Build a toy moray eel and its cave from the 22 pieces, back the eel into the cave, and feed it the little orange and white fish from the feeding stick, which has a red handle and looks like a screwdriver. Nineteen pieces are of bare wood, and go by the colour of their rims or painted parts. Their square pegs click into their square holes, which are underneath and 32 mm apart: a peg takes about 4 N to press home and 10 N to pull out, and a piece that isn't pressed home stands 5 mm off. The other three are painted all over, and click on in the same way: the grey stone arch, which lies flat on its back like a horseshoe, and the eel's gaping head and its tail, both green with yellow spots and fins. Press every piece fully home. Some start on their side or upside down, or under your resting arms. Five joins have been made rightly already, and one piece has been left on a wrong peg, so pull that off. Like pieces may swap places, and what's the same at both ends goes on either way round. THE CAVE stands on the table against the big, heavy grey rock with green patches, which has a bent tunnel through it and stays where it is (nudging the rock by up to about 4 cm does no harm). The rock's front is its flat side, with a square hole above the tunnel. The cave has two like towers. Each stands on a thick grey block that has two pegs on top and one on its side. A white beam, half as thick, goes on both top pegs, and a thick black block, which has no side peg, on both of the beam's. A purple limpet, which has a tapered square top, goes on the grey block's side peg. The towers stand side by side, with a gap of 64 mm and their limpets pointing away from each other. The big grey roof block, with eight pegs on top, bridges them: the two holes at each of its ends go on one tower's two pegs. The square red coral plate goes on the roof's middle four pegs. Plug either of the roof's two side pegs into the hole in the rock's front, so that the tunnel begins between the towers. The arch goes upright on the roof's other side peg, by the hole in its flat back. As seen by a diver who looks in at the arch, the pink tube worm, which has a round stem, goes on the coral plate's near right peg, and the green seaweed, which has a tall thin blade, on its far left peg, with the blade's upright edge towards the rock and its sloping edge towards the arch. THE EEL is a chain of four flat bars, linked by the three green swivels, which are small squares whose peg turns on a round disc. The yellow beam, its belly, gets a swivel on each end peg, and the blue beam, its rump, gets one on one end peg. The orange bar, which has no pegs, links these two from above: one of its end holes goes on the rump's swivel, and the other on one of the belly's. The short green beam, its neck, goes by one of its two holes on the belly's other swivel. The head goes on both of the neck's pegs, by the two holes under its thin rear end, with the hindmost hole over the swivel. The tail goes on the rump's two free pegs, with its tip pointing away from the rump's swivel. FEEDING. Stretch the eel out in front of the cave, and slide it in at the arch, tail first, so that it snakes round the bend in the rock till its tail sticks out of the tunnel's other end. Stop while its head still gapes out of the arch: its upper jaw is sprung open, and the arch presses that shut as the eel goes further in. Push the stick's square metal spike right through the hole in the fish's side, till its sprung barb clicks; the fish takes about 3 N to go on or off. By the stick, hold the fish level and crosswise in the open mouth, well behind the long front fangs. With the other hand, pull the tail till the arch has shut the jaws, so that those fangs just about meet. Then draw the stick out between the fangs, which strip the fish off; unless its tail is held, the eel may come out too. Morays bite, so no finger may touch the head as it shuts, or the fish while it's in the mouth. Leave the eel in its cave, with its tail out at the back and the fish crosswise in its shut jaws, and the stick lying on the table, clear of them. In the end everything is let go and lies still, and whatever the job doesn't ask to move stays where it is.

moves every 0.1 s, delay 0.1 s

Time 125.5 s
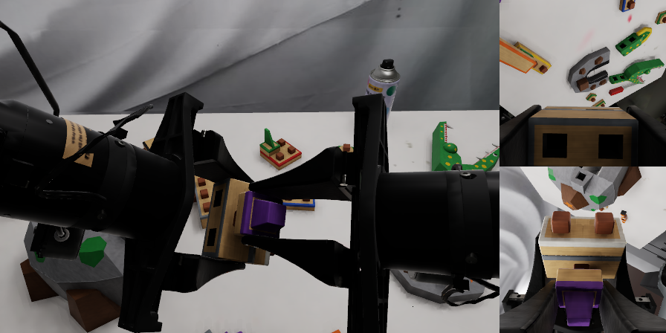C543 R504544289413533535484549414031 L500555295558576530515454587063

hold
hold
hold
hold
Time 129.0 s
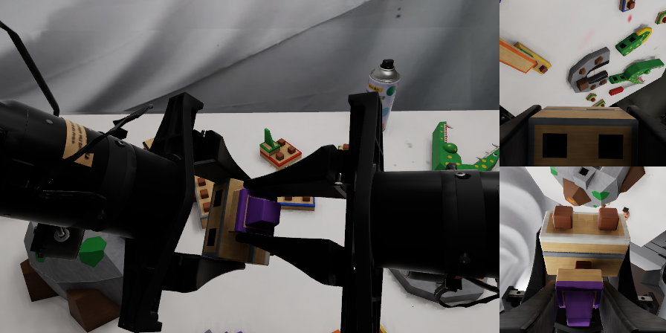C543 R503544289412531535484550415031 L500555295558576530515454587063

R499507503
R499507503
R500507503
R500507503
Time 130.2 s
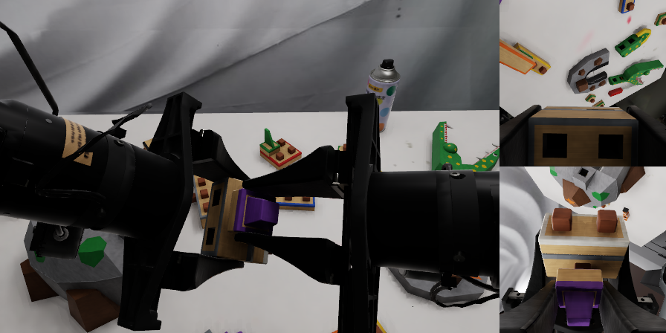C543 R503544290412531535484550415031 L499555296557576530515454588063

R505494495
R505493494
R504491495
R502490496
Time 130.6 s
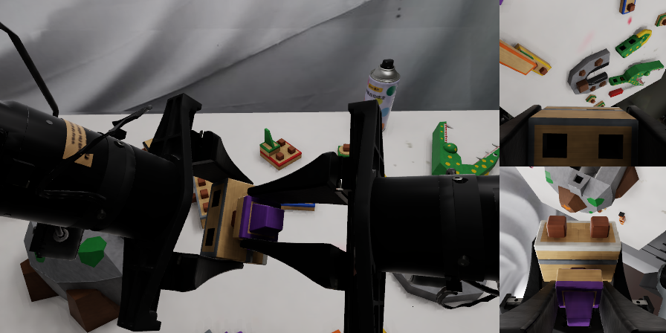C543 R504546289413535535485548414031 L499555296557576530515454588063

R501489496
R501488497502499503490
R501489497502499503490
R500489496502499502490
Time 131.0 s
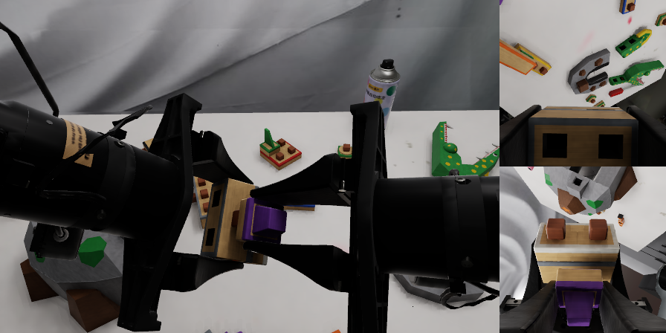C543 R504546289413535535485548414031 L499555295557576530515454588063

R500491497
R500493498
R499494499
R499495499
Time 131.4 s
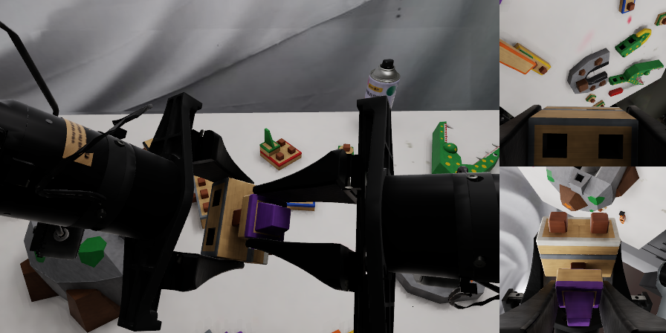C543 R505544288413534535484548414031 L499555295557576530515454588063

R499497500
hold
hold
hold
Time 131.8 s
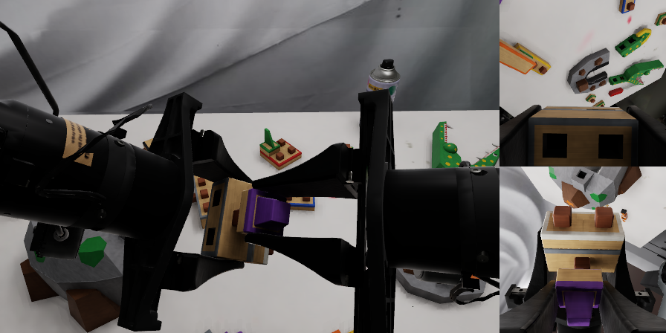C543 R505543289412533535484549414031 L499555295557576530515454588063

hold
R497503499
R495504499500499501490
R495505500
R497506501
R499509502
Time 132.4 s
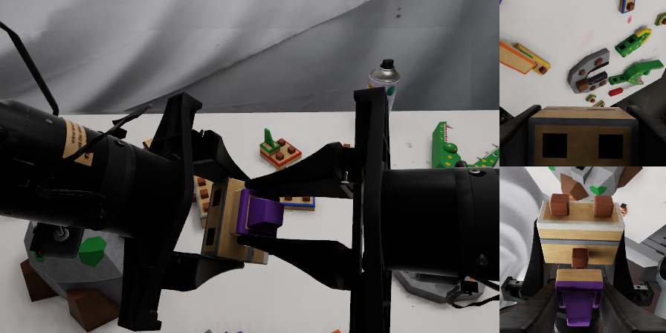C543 R503542287411530533485550415031 L499555295557576530515454588063

R500510502
R500510502498501498490
R501510503498501498490
R501508503
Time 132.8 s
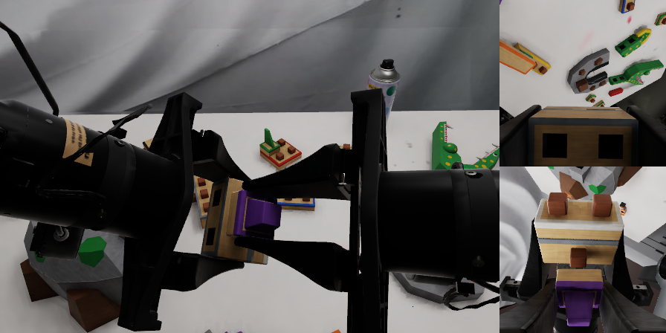C543 R503542287411531533485549414031 L499555295557576530515454588063

R501505502
R500502501
hold
hold
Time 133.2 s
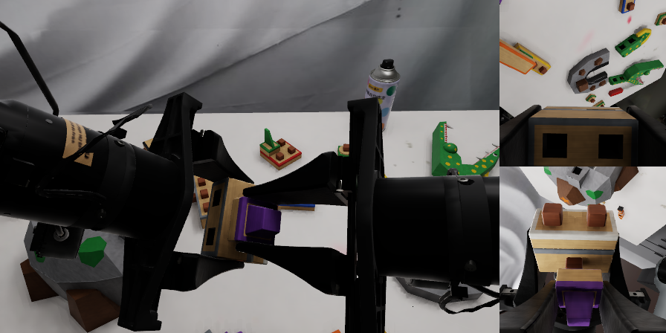C543 R503544288411532533485549414031 L499555295557576530515454588063

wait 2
R501500502
R502500504500501499490
R501500502
R501499502
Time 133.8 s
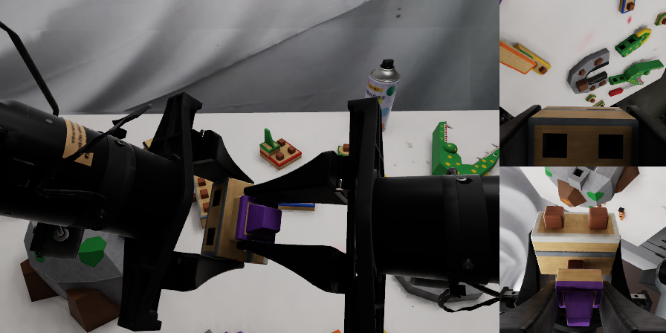C543 R503545288412533534485548414031 L499555295557576530515454588063

R501498501
R500497501
R500497501
R500497501
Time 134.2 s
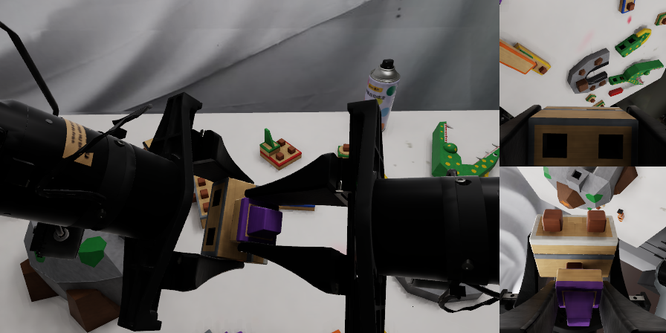C543 R503545288412534534485548414031 L499555295557576530515454588063

R500497501
R500497501
R500498501
hold
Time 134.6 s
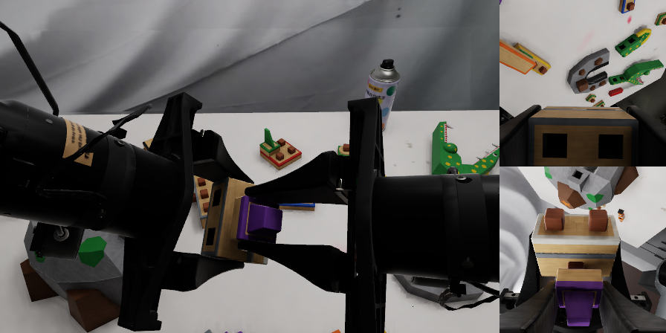C543 R503544288412534534485549414031 L499555295557576530515454588063

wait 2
R500500500
R500499501
R500500501
R499501501
R499502501
R499502501
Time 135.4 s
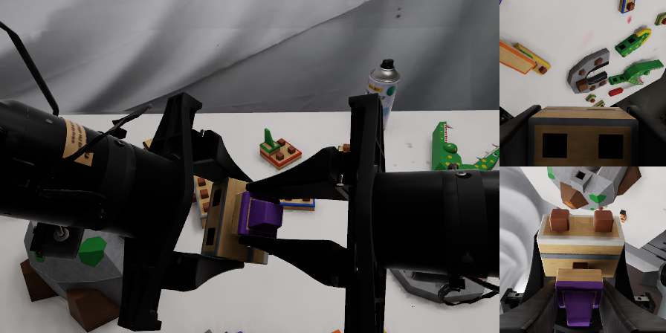C543 R503544289412533535485549414031 L499555295557576530515454588063

R499502501
R499502501
R499502501
R499503501
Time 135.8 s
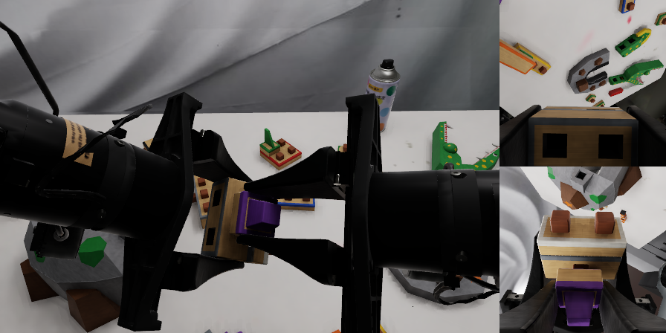C543 R503545289412533535485549414031 L499555295557576530515454588063

R499503501
R499505502
R498506502
R498507502
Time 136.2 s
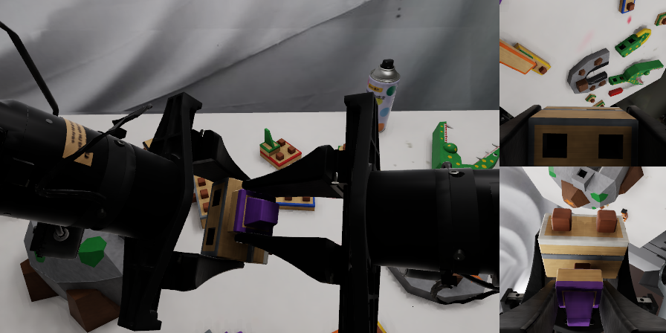C543 R503544290412532535485550415031 L499555296557576530515454588063

R499507502
R500507501
R500507500
R500507500
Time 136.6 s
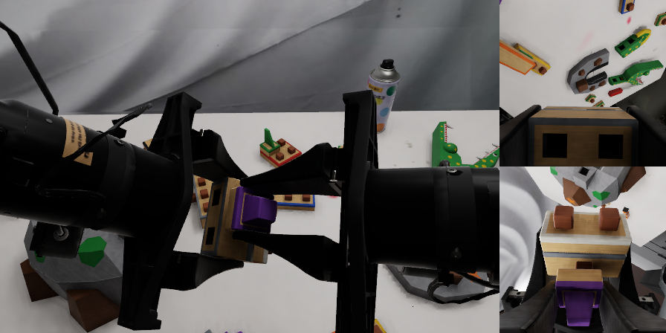C543 R502544290412531535485550415031 L499555296557576530515454588063

R500507501
R500506500
R501505499
R501504499
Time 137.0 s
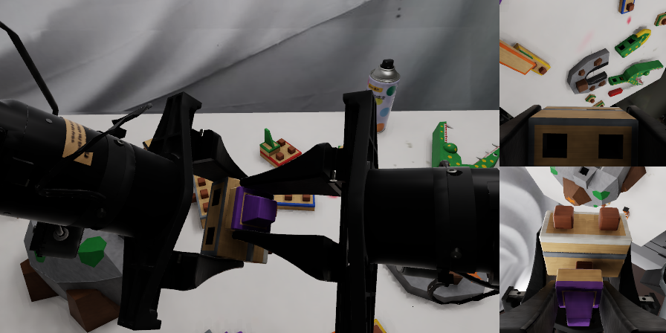C543 R502544290412531535484550415031 L499555296557576530515454588063

R501504499
R501504500
R501504500
R501503500
R501503500
hold
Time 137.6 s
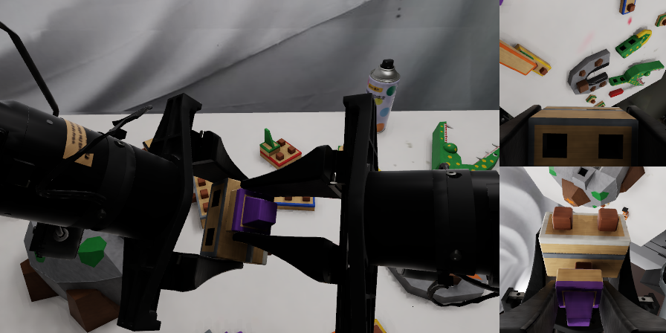C543 R502544290412532535484549415031 L499556296557576530515454588063

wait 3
R502497498500500501490
R503493495
R504492494
R505492494
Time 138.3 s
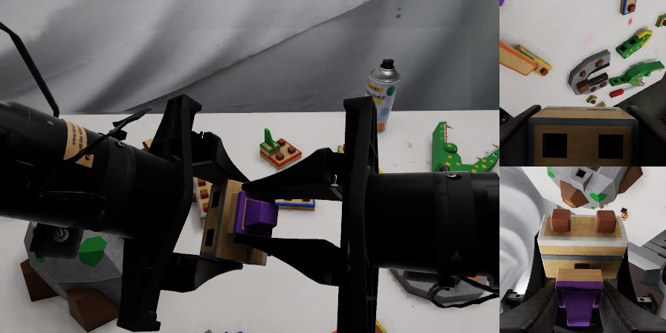C543 R503545289412533534484548414031 L499556295557577530515454588063

R503491495
R502491496
R501490497 L499499502
R500490497 L499499502
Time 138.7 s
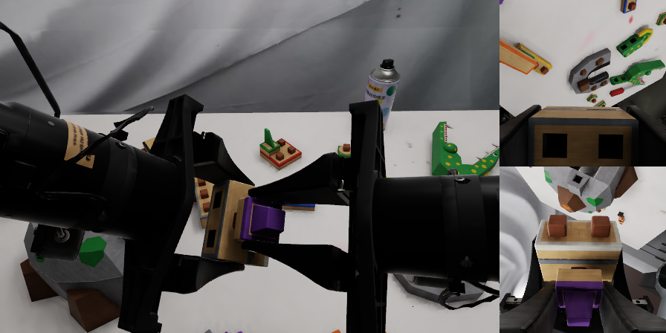C543 R504546289413534534485548413031 L500556295557576530515454588063

R500490498
R500490498
R500491497
R499492498
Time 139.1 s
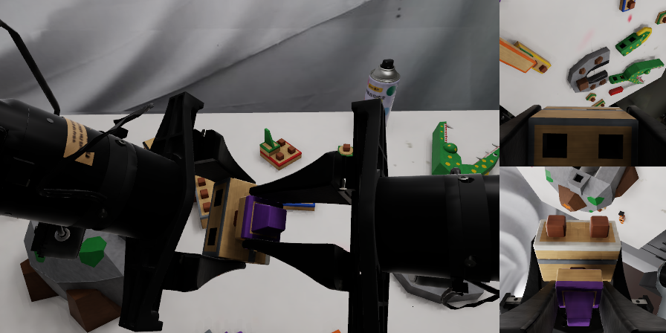C543 R504545289413534535484548414031 L500555295558576530515454588063

R499494498 L498502500
R499495499 L498503499
R499495499 L498503499
R499496500 L499503500
R499496500 L499503500
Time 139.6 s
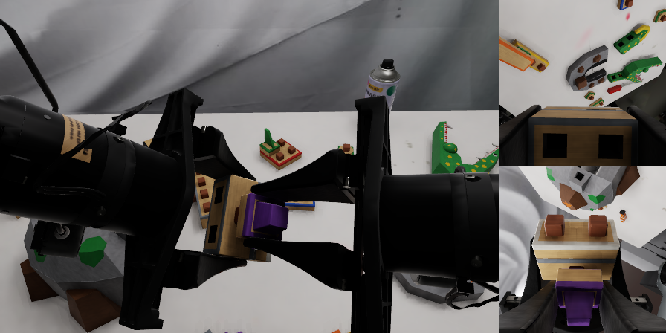C543 R504544289412533535484548414031 L500554295558575530515453587063

R499497500 L499503499
R499498500 L499503499
L499503500
L499503500
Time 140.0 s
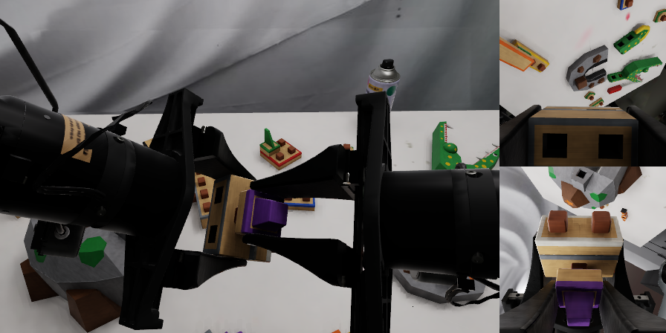C543 R504543289412533535484549414031 L500554295558575530515453587063

L499503499
L499502500
R499500499501500499490 L499502500
R499499499 L499502499
L499502500
L499502500
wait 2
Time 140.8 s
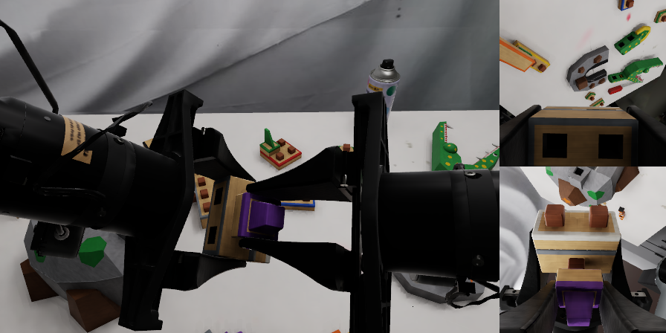C543 R503543288412533534485549414031 L500555295558576530515454587063

hold
R501501502500501499490
R501502502
R500501502
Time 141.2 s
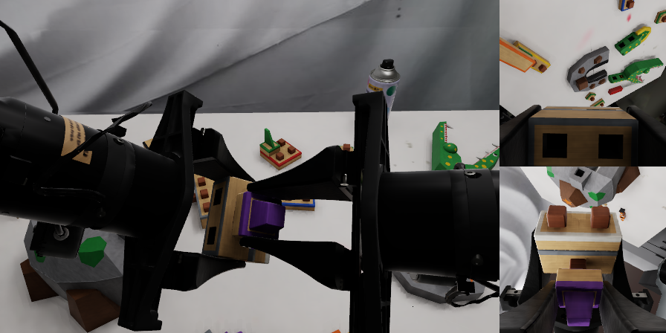C543 R504543288412534535485549414031 L500555295558576530515454587063

hold
hold
R500502501
R500502501
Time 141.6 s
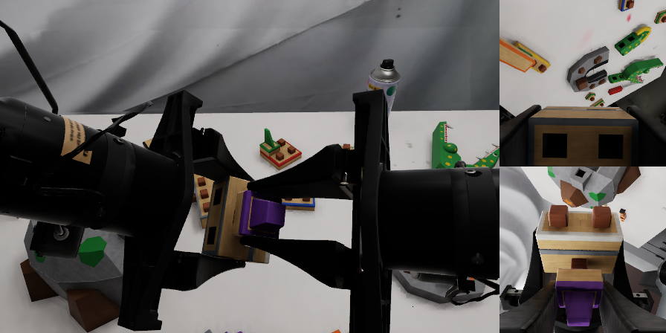C543 R504543288412533535485549414031 L500555295558576530515454587063

R500502501
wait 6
R499502500
R499503501499501500490
R499503501
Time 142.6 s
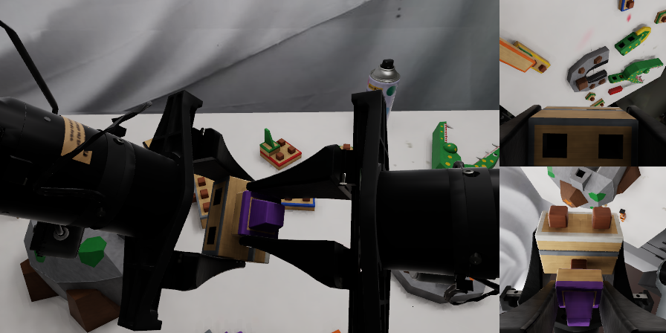C543 R504543288412534535485549414031 L500555295558576530515454587063

R500503502
R500503502
R500504501
R500504501
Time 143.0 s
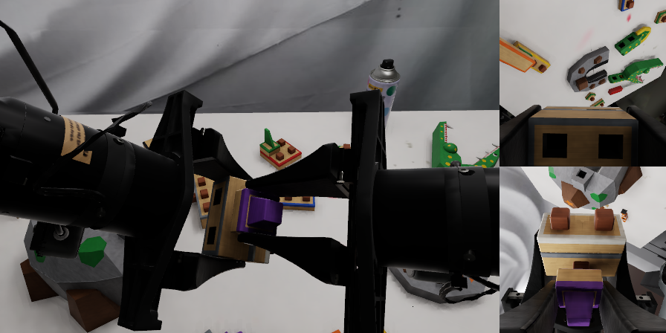C543 R503543289413533535484549414031 L500555295558576530515454587063

R500504501
R500505501
R500506501
R500506501
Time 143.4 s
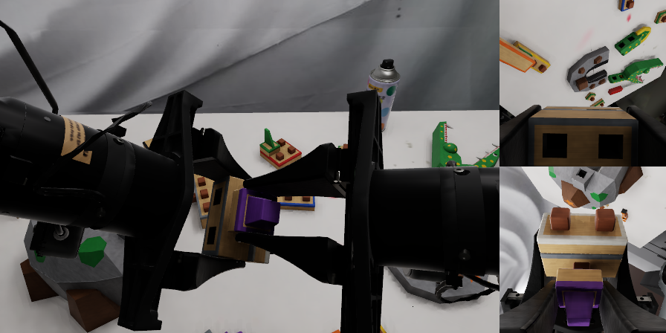C543 R503544289412533535484549414031 L500555295558576530515454587063

R500507501
R500507502
R500508502
R500507502
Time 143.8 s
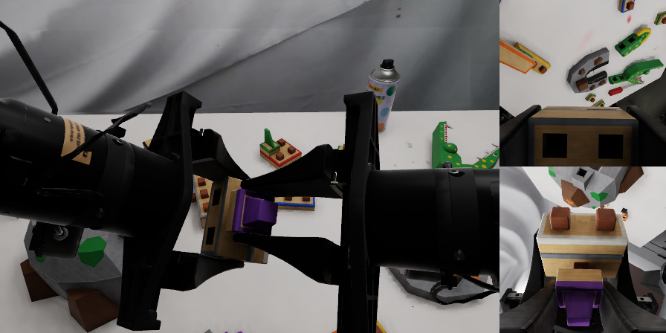C543 R502544289412532535484549414031 L499555295558576530515454587063

R501507501 L501499499
R501507501 L501498499
R501507501 L501498500
R501507501
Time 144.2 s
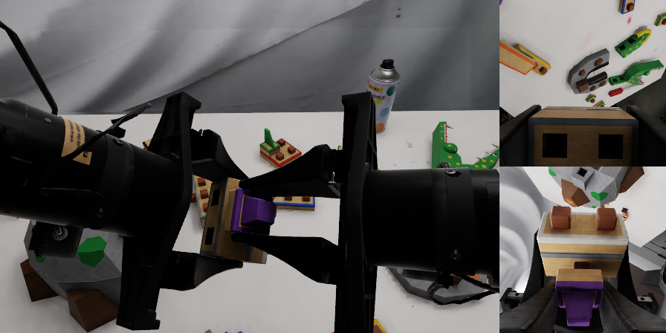C543 R502544289412532535484549414031 L499555296557576530515454588063

R501507501
R501505501
R501504500 L501498500
R501503500 L501498500
